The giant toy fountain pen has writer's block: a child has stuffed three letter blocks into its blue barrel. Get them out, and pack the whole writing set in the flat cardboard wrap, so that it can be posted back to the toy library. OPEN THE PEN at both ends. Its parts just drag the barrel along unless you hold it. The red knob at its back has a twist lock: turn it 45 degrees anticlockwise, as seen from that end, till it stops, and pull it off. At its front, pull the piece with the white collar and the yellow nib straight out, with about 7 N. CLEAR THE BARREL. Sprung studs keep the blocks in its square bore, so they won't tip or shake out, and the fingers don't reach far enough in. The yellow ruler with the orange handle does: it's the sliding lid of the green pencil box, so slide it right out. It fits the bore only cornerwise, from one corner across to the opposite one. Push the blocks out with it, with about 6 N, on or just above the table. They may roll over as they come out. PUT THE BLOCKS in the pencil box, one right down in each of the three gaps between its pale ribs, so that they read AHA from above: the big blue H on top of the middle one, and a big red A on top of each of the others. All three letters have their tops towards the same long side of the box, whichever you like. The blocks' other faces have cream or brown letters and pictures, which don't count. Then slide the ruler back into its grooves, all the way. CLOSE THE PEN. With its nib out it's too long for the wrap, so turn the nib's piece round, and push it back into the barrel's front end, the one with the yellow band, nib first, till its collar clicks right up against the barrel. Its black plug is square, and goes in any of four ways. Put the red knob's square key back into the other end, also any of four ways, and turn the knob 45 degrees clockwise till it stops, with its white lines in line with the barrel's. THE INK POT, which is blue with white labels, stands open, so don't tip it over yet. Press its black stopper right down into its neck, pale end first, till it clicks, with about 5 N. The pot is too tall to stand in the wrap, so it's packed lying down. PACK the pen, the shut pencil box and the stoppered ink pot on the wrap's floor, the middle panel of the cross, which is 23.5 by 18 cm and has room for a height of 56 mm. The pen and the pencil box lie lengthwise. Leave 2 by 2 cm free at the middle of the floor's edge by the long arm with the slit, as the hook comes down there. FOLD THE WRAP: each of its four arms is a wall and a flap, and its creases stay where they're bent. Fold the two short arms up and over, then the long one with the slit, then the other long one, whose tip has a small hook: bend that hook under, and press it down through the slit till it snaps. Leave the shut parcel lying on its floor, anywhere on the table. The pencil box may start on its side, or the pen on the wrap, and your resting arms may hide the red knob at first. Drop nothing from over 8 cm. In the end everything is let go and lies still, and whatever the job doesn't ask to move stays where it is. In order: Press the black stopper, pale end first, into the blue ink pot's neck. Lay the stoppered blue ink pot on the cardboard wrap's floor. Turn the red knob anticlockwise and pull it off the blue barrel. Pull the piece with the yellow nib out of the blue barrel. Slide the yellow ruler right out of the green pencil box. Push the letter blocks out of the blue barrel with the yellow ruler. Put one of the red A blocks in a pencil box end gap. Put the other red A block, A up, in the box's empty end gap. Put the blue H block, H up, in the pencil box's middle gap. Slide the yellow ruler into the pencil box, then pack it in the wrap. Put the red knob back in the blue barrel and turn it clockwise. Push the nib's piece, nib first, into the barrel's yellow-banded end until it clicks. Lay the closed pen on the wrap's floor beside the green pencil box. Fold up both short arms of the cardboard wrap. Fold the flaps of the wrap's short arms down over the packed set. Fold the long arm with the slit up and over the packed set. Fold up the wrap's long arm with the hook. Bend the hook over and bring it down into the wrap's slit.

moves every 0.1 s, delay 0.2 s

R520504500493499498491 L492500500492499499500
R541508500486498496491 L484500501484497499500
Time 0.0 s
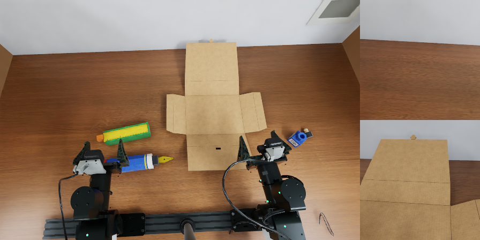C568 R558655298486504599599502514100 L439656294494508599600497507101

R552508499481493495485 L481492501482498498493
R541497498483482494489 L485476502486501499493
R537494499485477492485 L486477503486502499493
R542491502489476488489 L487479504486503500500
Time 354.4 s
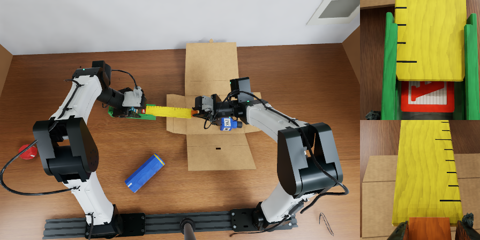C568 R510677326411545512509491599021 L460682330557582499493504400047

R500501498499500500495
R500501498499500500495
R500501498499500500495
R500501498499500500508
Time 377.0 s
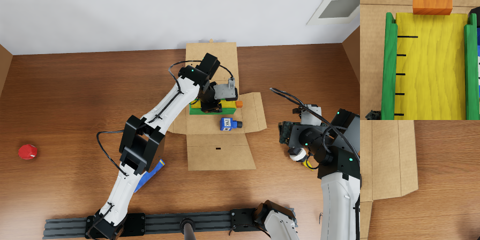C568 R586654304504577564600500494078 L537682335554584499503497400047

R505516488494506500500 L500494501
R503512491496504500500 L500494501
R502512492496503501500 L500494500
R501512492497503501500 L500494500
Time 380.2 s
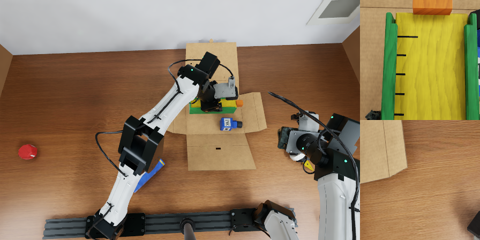C568 R588660300508581558599499488078 L537680335555584500503498400047

L499532497498501501490
L499530496
L500525497
L501521495499501500490
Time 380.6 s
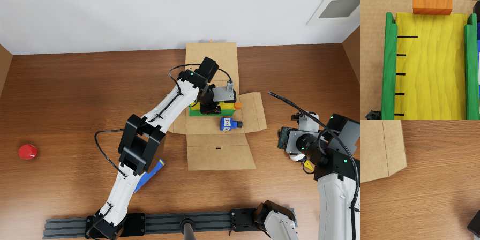C568 R588660300508581558599499488078 L537686335555584500503498400047

L502517493499501500490
L502515493
L503512494
L502513494
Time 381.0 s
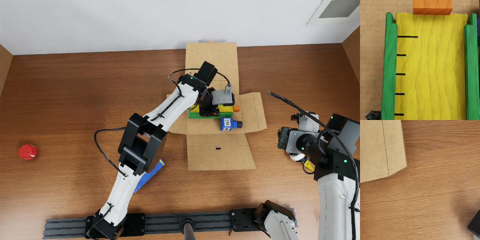C568 R588660300508581558599499488078 L536691334555584500503498400047

L502512495
L502512495499501500490
L502513494
L501508496
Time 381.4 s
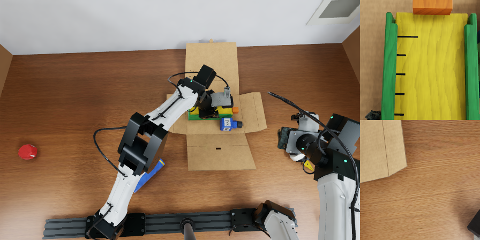C568 R588660300508581558599499488078 L536694334555583500503498400047

L500503498499500501490
L500503498
L501503497
L502503497
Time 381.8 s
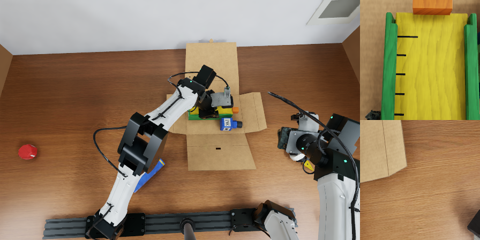C568 R588660300508581558599499488078 L536694334556583500503499400047

L502503497
L502503497
L502503497
L501503497
L501503498
L500503499
L500502499
L500503499
L500502499
L500502500
L500503499
L500502500
L500502500
L500502499
L500502500
L500502500500500500525
L500502500500500500525
L500502500500500500516
L501502499
L501502499
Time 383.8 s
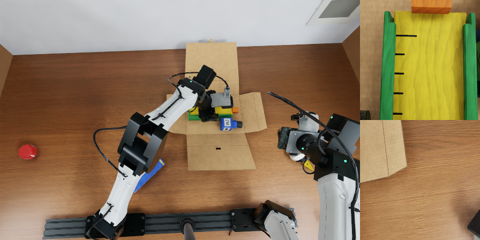C568 R588660300508581558599499488078 L536694334555583500503498400071

L500502500
R483503499500489500500 L501480502501500499500
R465506497501477500500 L502457503502500498500
R454507497502469500500 L504437506504500497500
R450504500504465501500 L506426508507500496500
R450507501503464502500 L505424506508500494500
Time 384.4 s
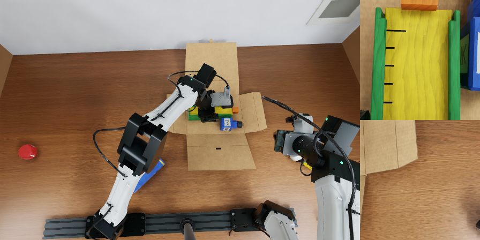C568 R581662299501582557600499501078 L535687332553584497503495400071

R449510500501463503500 L504429504509500493500
R449508500502463502500 L489445503508497495507
R450506501504463502500 L476458502507494496507
R450499504506463502500 L458476497503485500500
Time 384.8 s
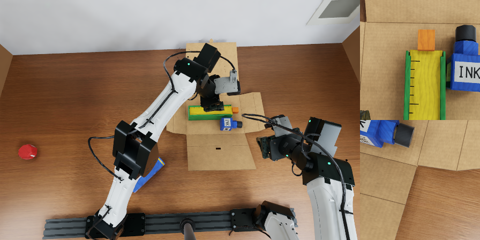C568 R567665299480582554594500535078 L536663334558581505503504400075

R451492507508464502500 L444492495499477504500
R450493507508464503500 L434506491495471507500
R450492507508464504500 L431511490495469508500
R450492506508464504500 L429513490495468508500
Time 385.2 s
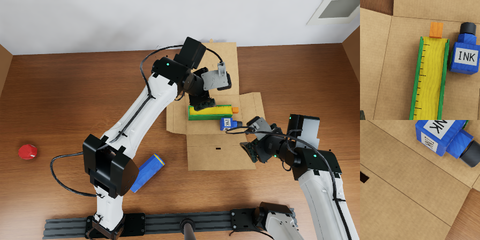C568 R553668298461581545576500565078 L520652331557580518521507403078

R450491506509464505500 L427513490495468507500
R450490507509465505500 L427514489493468507500
R450490506508465506500 L426515488492468507500
R450491505507465506500 L427516487492469507500
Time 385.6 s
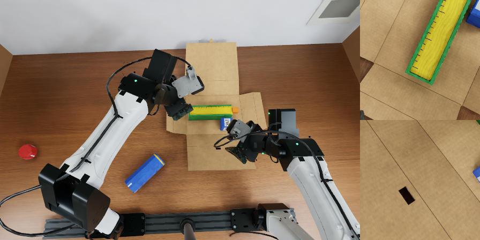C568 R539671297446579529550502587078 L497652325544584532551506414078

R451492503506465507500 L427516485492469507500
R451493502506465507500 L427515485492469507500
R451493501505465507500 L427514485492469506500
R450493502506465508500 L427514485491470505500
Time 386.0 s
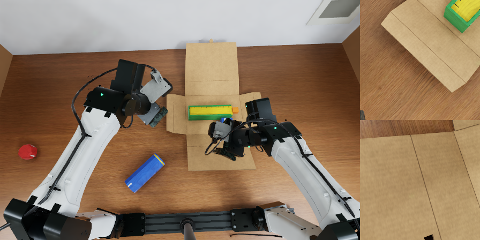C568 R525673296438578509518503598078 L474652320528588538575504434078

R450494503506466509500 L428515485491470505500
R451495502505466509500 L429515484491471504500
R451495501504466509500 L429514483491471503500
R451496502504466510500 L428513486490471503500
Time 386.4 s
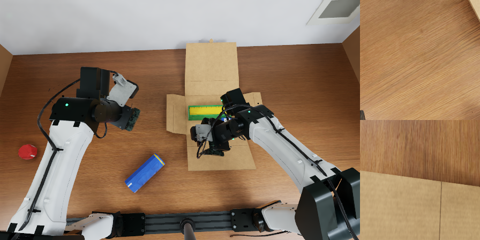C568 R512674295437576486484505599078 L450653316513591539593503462078

R451496502504466510500 L428511490491472502500
R455498501504466510500 L428510490491472502500
R458499500504467511500 L427508491491472501500
R459502499504473511500 L427509490491472500500
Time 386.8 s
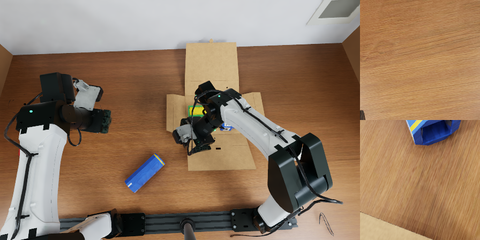C568 R499675294444574464452507587078 L427653310500594534600502494078

R458506498504479511500 L427509489491472500500
R467511492502488508500 L427509488491473499500
R477516488499494505500 L427510487491473498500
R487507493499498505500 L427511487492473498500
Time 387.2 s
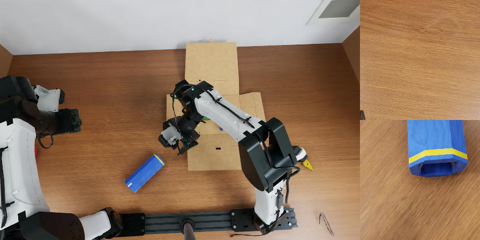C568 R489679292451573452433503574078 L404653305492596526597501525078

R494501496498500503500 L427512486492472497500
R495497499498500503500 L427512485492472496500
R495497499498500503500 L426513485492472496500
R494497499498500503500 L427514485492471495500
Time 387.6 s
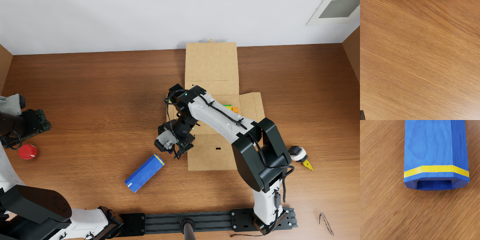C568 R487680291451573453431500572078 L381653299489598517584500554078

R494497500499500504500 L428516484493470495500
R494497500499500504500 L437528486492475494500
R494497499498500503500 L446539488491479492500
R494497499498500503500 L468556492489488489500
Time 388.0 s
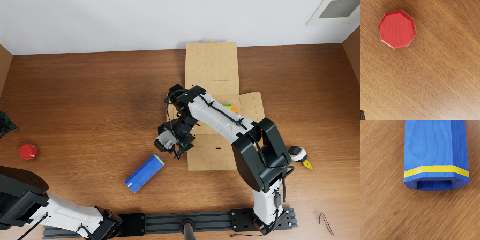C568 R487680291451573453431500572078 L358653294490599509564499577078

R494497500498500503500 L483568495490493489500
R494497500499500504500 L494555497493497493500
R494497501499500504500 L498540496495499497500
R494497500498500504500 L501529498496500497500
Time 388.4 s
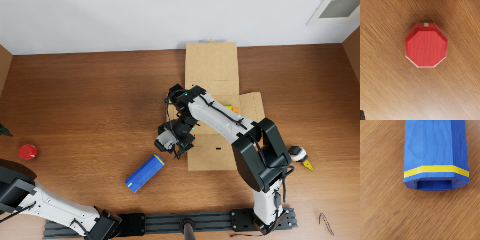C568 R487680291451573453431500572078 L351666293498600502556499583078

R494497499498500503500 L503521501497501497500
R494497500498500503500 L502514502497501498500
R494497500498500504500 L501514500497501498500
R494497501499500504500 L500514499497500498500
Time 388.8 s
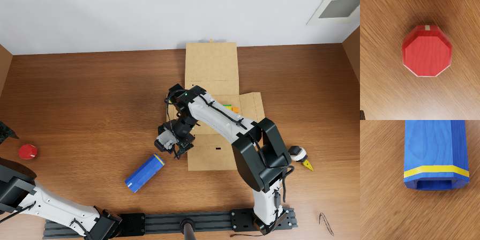C568 R487680291451573453431500572078 L352670292499600501556499583078

R494497501499500504500 L500514499497500498500
R494497500498500504500 L500514499497500498500
R494497500498500503500 L500514499497501498500
R494497500498500504500 L500514499497501498500
R493497501499500504500 L500514500497501498500
R494497500499500504500 L500514500497501498500
R494497500498500504500 L500514500497501498500
R494497499498500503500 L500514500497501498500
R494497500498500503500 L500514500497501498500
R494497500499500504500 L500513500497500498500
R494497501499500504500 L500512500
R494497500498500503500 L500509500
R494497499498500503500 L500506500
R494497500499500504500 L500505500
R494497501499500504500 L501505500
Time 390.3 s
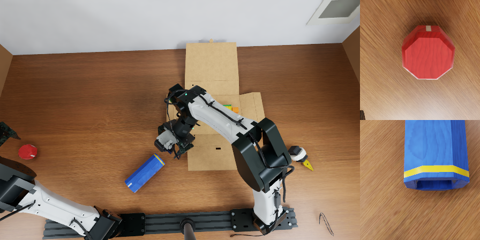C568 R487680291451573453431500572078 L352672292501600500556500583078

R494497500498500503500 L501505500
R494497499498500503500 L501505500
R494497500499500504500 L501505500
R494497500499500504500 L500505500
R494497500498500503500 L500504500
R494497499498500503500 L500504500
R494497500499500504500 L500504500
R494497500499500504500 L500504500
R495497499498500503500 L500504500
R494497499498500503500 L500504500
R494497500498500504500 L500504500
R494497500499500504500 L500504500
R494497500498500504500 L500504500
R494497499498500503500 L500503500
R494497500498500503500
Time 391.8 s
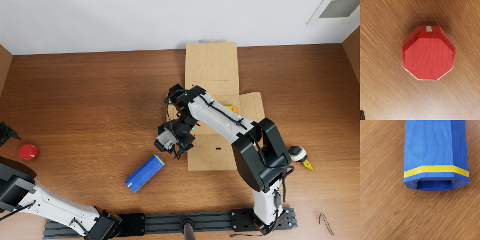C568 R487680291451573453431500572078 L352673292501600499556500583078

R494497500499500504500
R494497501499500504500
R494497500498500503500
R488507490496500504500 L500512502501501500500
R481517482495501504500 L500525505501502500500
R484516480494501503500 L503521503
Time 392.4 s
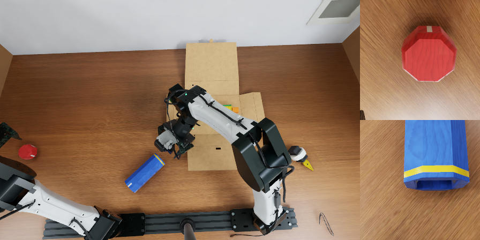C568 R486681292450573453431499572078 L351675293500600500556500583078

R483515478493500501500 L504523502
R482515483495501502500 L501528502499502499500
R481516483495501502500 L502530501498502497500
R484518480493501501500 L502528501499502497500
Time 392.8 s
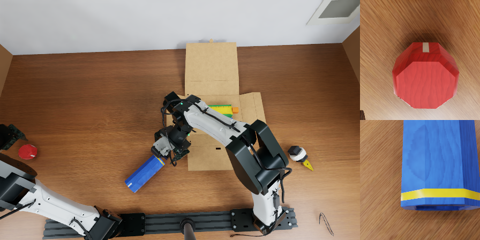C568 R482686287449572453431497572078 L351684294500600499557500582078

R485518482493501500500 L501525501
R489515485493500500500 L502515500
R490513486494500500500 L502512500
R490512488495500501500 L501511500
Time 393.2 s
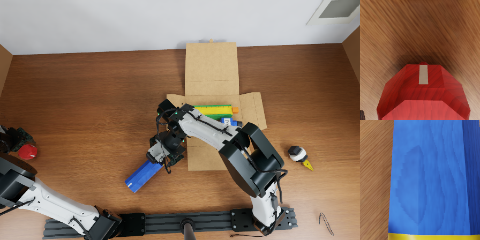C568 R478691283449572453431498572078 L351693294502600498557500582078

R492510489495500501500 L502509500
R493511489494500500500 L502509499
R493511490495500501500 L502508500
R492511489495500501500 L501509500
